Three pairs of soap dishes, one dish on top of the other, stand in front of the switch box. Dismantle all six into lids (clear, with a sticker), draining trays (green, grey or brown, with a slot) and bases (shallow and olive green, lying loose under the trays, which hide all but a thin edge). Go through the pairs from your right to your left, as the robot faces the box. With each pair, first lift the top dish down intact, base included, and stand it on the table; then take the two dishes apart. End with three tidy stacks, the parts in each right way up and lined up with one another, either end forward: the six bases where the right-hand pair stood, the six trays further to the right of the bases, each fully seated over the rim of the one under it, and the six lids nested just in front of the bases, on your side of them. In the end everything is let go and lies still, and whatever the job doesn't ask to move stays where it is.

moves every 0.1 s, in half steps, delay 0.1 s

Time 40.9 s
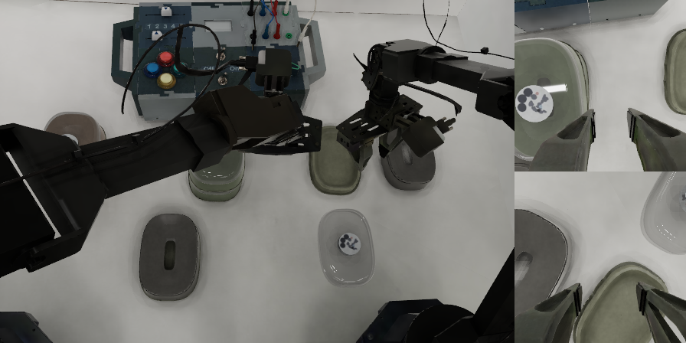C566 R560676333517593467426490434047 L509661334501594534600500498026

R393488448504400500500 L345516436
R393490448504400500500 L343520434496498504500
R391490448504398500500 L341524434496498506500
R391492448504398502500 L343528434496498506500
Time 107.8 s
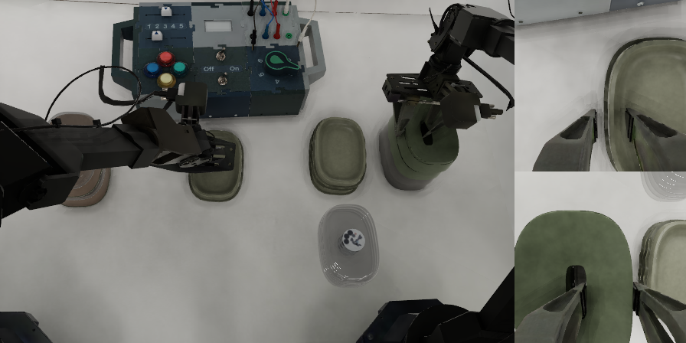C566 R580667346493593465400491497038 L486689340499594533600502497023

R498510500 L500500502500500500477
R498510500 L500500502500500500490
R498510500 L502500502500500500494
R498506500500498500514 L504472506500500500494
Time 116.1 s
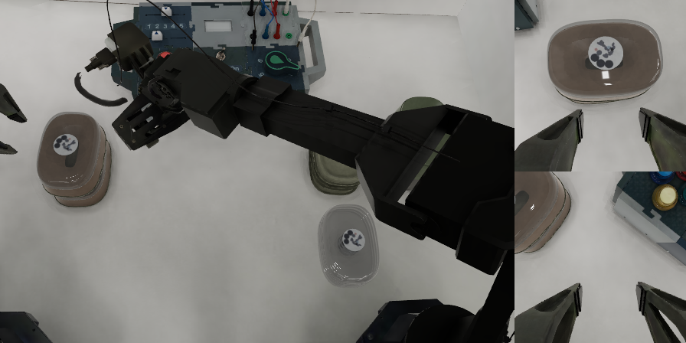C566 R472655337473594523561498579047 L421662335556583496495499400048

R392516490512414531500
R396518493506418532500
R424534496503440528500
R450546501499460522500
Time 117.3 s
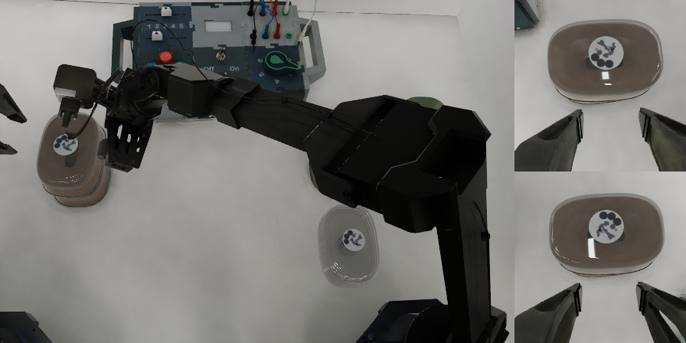C566 R453663334445583501503501600047 L421662335556583496495499400048

R498502504
hold
hold
hold
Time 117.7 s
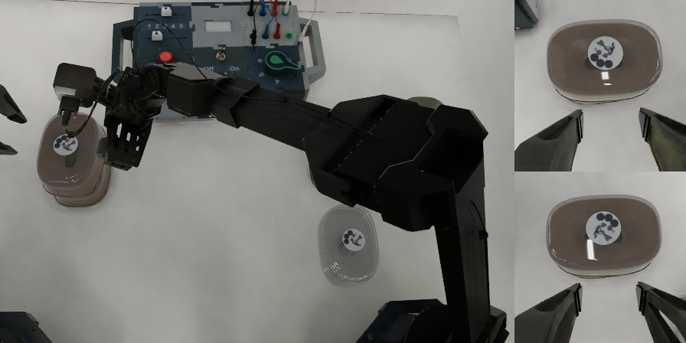C566 R453663334445583501504501600047 L421662335556583496495498400048

hold
R496518498500498500500 L504522502500496500500
R490536495500494500500 L512544501500494500500
R490564495 L514572501
R490582493 L514590501500496498500
R494574496 L512580501
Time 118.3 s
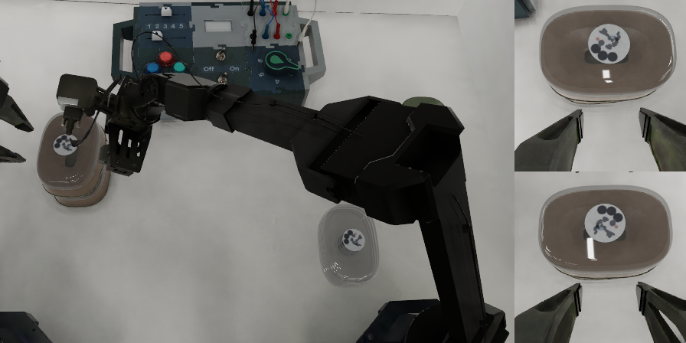C566 R451673334445583500501500600047 L421673335556583498498499400048

R496562494 L510564501
R498536494 L508534500
R498516494 L508514500
R500506494 L506504500
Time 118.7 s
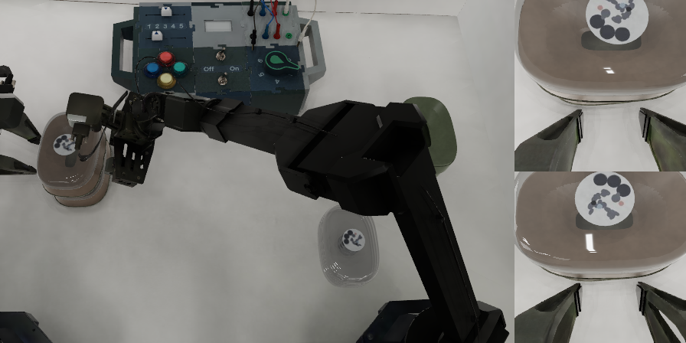C566 R451680334444583500502501600047 L422681335556583499499499400048

R498502494 L508502498
R500502494 L506502500
R500502494 L506500500
R490502493500496500500 L510500501
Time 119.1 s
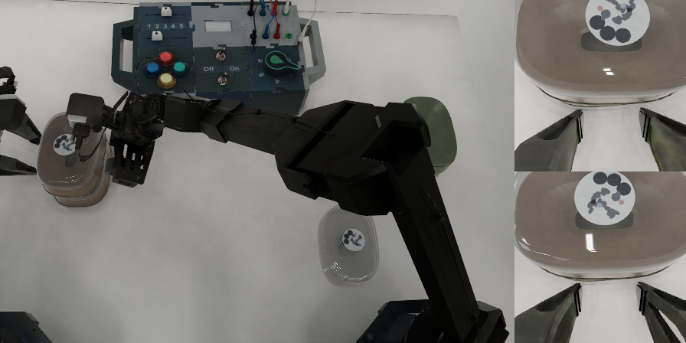C566 R451680334444583500502501600047 L422681335557582498499499400048

R482502493 L516500499
R476498491 L524498499500502498500
R473494485502496502500 L526496499
R477492483 L518494501500502498500
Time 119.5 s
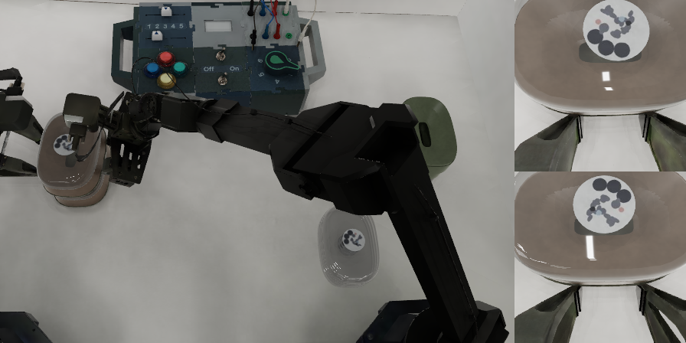C566 R450681335444583500501500600047 L425682334557582498498498400048

R481490483 L516494499
R481478485 L514486501
R479464487502498504500 L512478503502504500500
R477442485504498506500 L516462501
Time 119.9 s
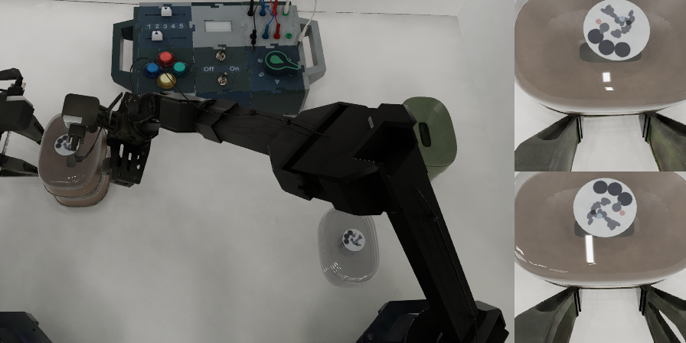C566 R450681335445584500501500600047 L425681334557582498498498400048

R475418485504496506500 L518446499500506500500
R519422487504498506500 L556450497500502498500
R563442487502498504500 L594460497
R607464488 L638472497502500498500
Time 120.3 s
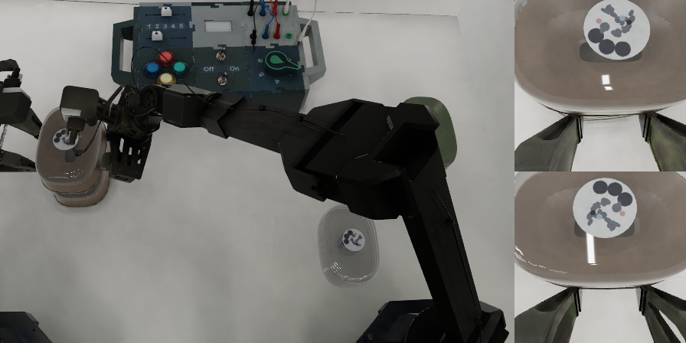C566 R455674334445583500500500600047 L430675334557582498499498400048

R631476487500498504500 L663478494
R639484483 L671484493
R639490481498498504500 L669488491502500498500
R639498479 L669498491
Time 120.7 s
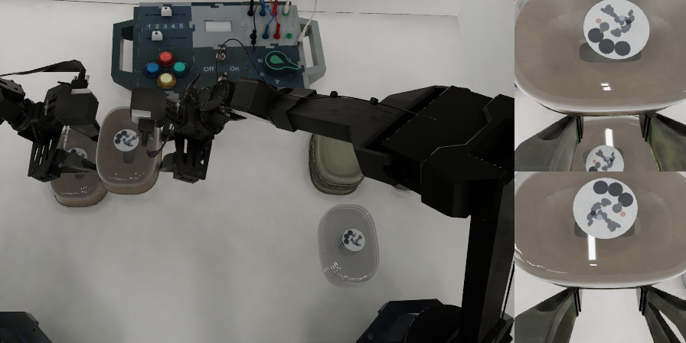C566 R481673334444583500498499600047 L457673333557582499500498400048

R637502479496498502500 L671506491500500498500
R635518479 L667518491
R629530479496496502500 L663528494502500498500
R593556479 L624548498
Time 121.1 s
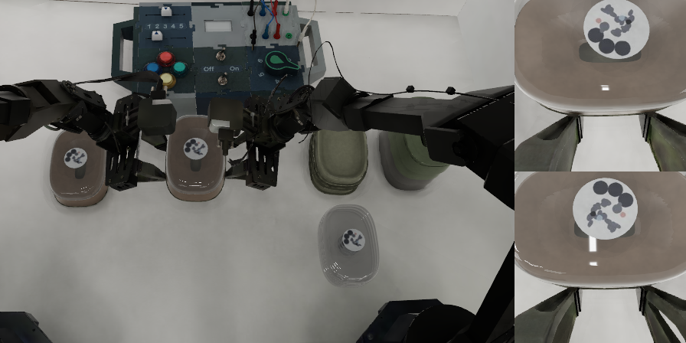C566 R507677332445583498496500600047 L483677331556583499502498400048

R559578479494498502500 L586564498
R521576477492500500500 L550558501
R505560480492500500500 L532544504
R499534482494500500500 L518520505504502498500
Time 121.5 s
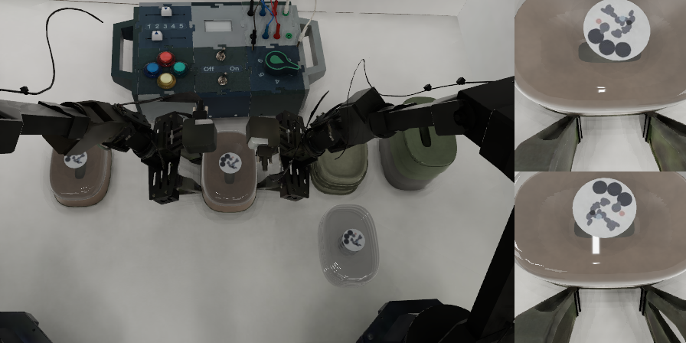C566 R515688332445583498496500600047 L491689331556583499502498400048

R499520484 L510504509
R509510486 L493498512504498498500
R519508481 L481496511502496500500
R519492485 L477482511
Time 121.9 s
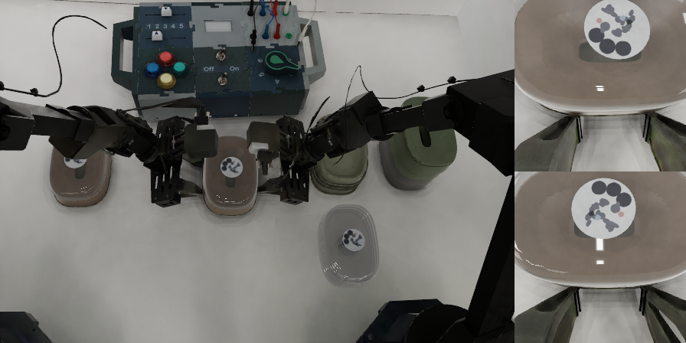C566 R516689332444583498495499600047 L491690331556583500502499400048

R517478485 L477466511504496500500
R513454489 L483442511
R511438489 L489426509
R506446492500500500500 L494440508500498498500
